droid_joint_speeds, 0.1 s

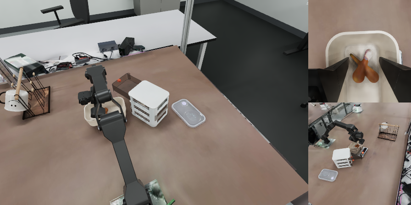R joints 1 138 126 -75 -20 -81, 480 62 82, 5 33 -94, 99 -14 0, 61. Camera -120 -1 736, 62 -26 -74, -39 -92 0

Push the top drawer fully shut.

[0.00, 0.12, 0.13, 0.01, 0.00, 0.01, 0.32]
